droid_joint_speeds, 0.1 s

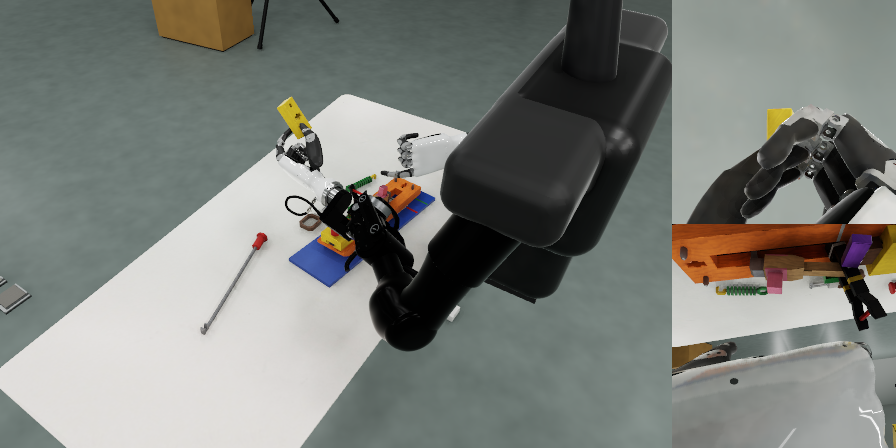R joints -13 -14 59 119 120 -9 15, 345 -104 164, 79 -1 -61, 10 99 11, 87, tips -34 88 226, -23 191 198, -40 120 158, -60 125 150, -80 130 142. L joints -19 5 -46 -88 24 26 -21, 488 65 294, 53 -42 74, 85 26 -46, 19, tips 36 127 221, 32 163 207, 41 123 159, 61 128 151, 82 134 144. Camera -118 796 841, 43 -62 -65, -82 -57 0

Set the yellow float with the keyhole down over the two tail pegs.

[0.08, 0.00, 0.01, -0.06, -0.25, -0.12, -0.01, 0.03, 0.000, 0.000, 0.000, 0.000, 0.000, 0.000, 0.000, 0.000, 0.000, 0.000, 0.000, 0.000, 0.000, 0.000, 0.000, 0.00, 0.00, 0.00, 0.00, 0.00, 0.00, 0.00, 1.00, 0.000, 0.000, 0.000, 0.000, 0.000, 0.000, 0.000, 0.000, 0.000, 0.000, 0.000, 0.000, 0.000, 0.000, 0.000]
